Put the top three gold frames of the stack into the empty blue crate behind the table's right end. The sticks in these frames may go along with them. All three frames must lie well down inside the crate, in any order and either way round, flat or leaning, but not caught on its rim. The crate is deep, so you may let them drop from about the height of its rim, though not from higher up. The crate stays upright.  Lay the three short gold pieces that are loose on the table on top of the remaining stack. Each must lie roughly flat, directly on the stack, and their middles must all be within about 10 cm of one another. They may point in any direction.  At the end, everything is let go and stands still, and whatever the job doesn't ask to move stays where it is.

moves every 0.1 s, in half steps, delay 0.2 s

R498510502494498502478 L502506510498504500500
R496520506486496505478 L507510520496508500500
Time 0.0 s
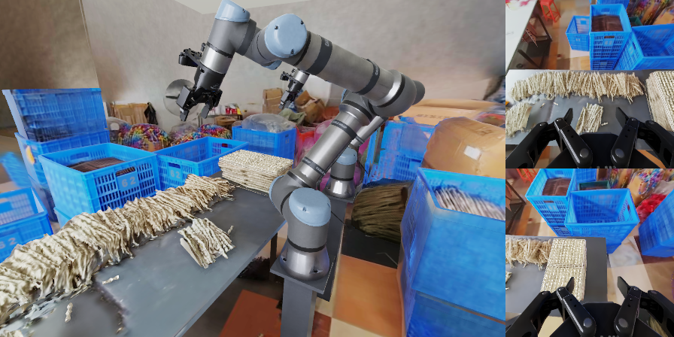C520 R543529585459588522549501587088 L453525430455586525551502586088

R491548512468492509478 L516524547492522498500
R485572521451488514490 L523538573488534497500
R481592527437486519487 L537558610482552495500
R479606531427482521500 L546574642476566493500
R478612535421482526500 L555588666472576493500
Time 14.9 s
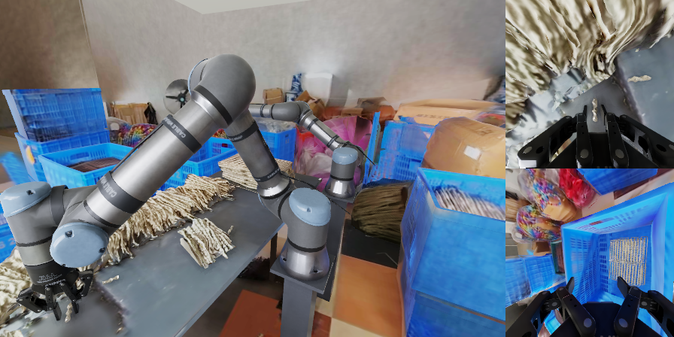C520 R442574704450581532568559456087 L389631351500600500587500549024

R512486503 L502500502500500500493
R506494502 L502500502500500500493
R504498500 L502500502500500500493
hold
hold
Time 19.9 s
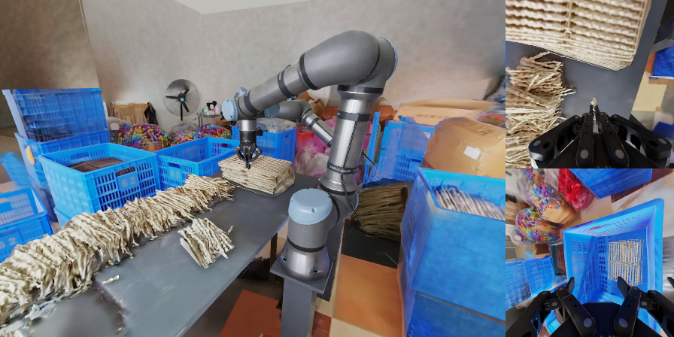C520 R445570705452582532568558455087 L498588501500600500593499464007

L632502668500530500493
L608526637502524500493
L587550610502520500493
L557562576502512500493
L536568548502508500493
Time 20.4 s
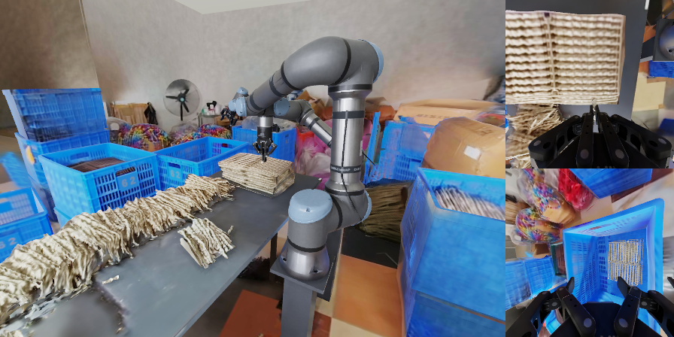C520 R445570705452582532568558455087 L518588527501600499586499450007

L521558527
L511548514
L506532506
L504520502
L502510502
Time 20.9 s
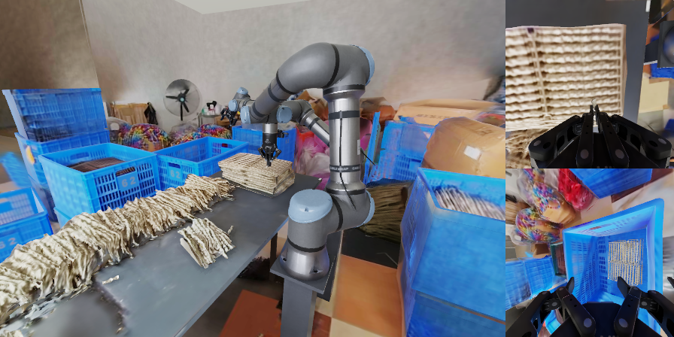C520 R445570705452582532568558455087 L523597534500600500584500446007

L502504502
hold
hold
hold
L500498500500500500518
L500498500500500500518
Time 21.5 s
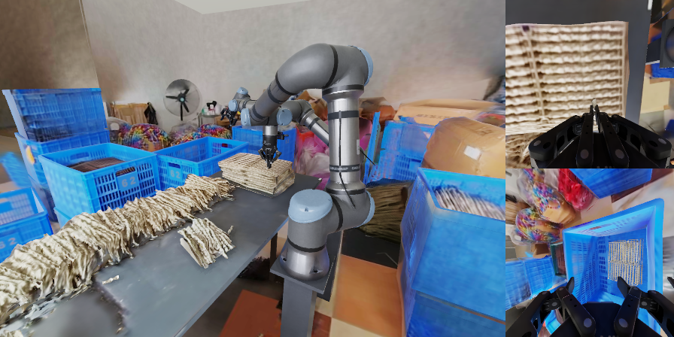C520 R445570705452582532568558455087 L524599534500600500584500446007

L500484500500500500518
L500470498500500500518
L493444488500498500509
L489422476
L471428443500494500500
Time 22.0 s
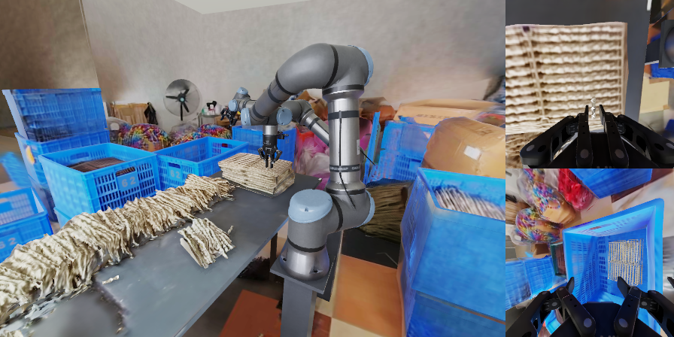C520 R445570705452582532568558455087 L524598534501600500584499446025

L456442412500492502500
L436466369500488502519
L421490333500484500519
L409504308500482500519
L403512292500480500519
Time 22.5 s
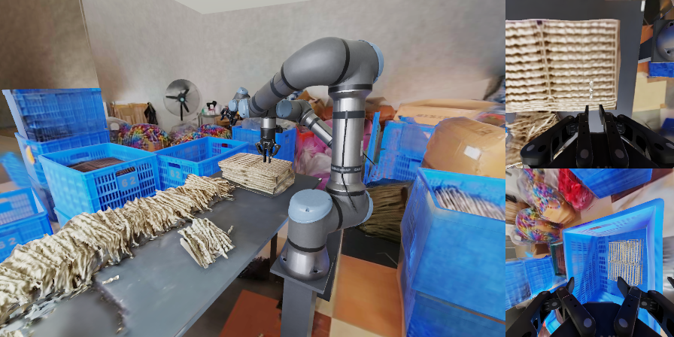C520 R445570705452582532568558455087 L519589525500600500586500449025

L400518286500480500507
L400520282500480500500
L400522280500480500500
L400522280500480500500
L400522280500480500500
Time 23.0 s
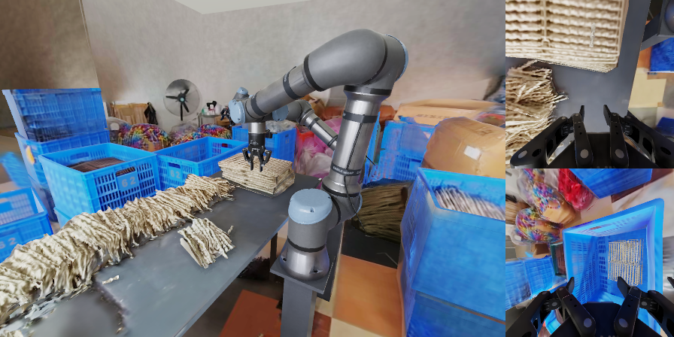C520 R445570705452582532568558455087 L504591494500600500590500457044

L400522280500480500500
L404534286500480500500
L407546292500482500500
L422578321500484500500
L435606351500486500500
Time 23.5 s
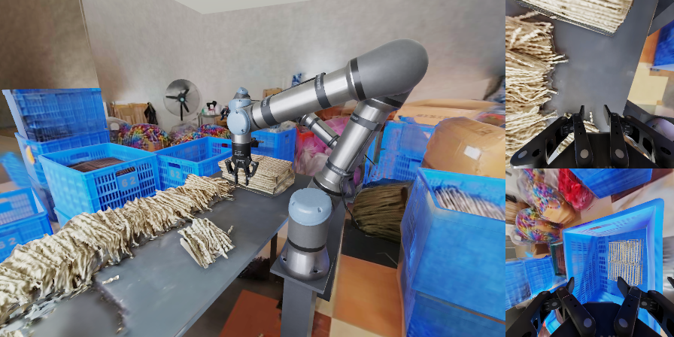C520 R445570705452582532568558455087 L489594461500600500594500467044

L455620394500490500500
L471626429500494500500
L484606459
L491586476
L495556488
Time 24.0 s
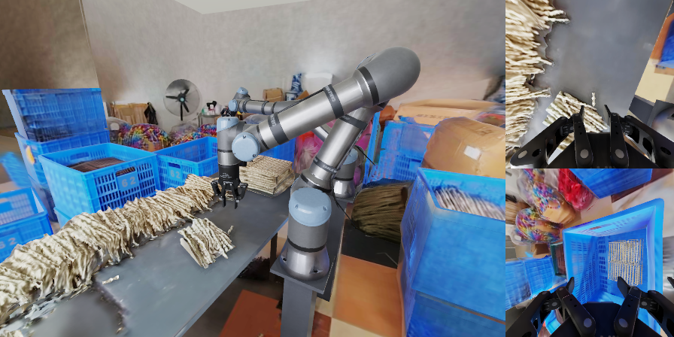C520 R445570705452582532568558455087 L479609441500600500596500473044

L498534494
L500518496
L500510498
L500504498
hold
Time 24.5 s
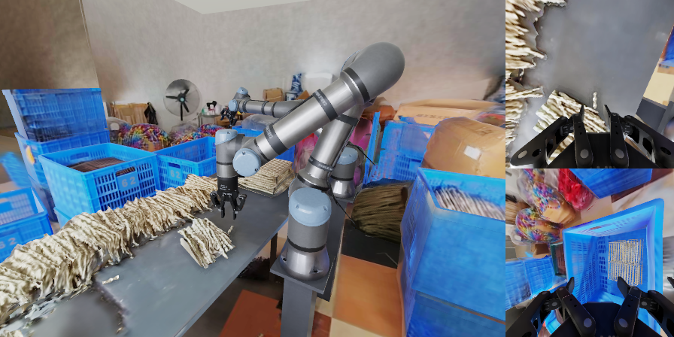C520 R445570705452582532568558455087 L479617439500600500596500474044

hold
hold
hold
L504510502500498500486
L506520504500498500486
L508544506500498502486
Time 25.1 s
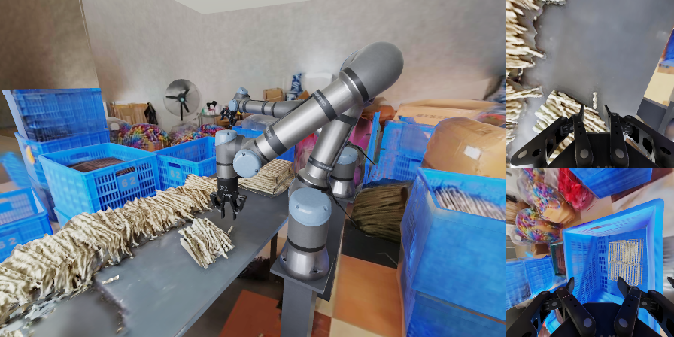C520 R445570705452582532568558455087 L479618439500600500596500474044

L510562508
L508566508
L508562506
L506550504
L504538502
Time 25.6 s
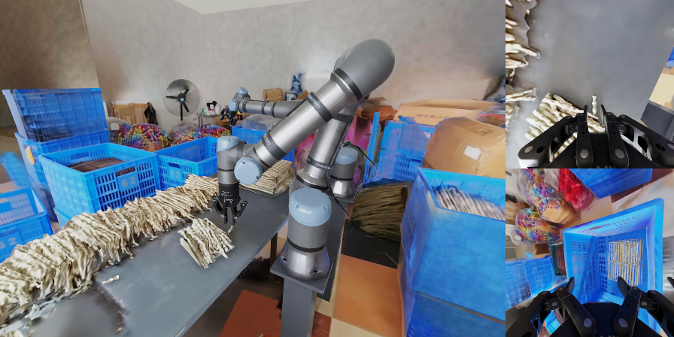C520 R445570705452582532568558455087 L480624439500600500597500475029

L502526500
L500516500
L500508500
L500504500
hold
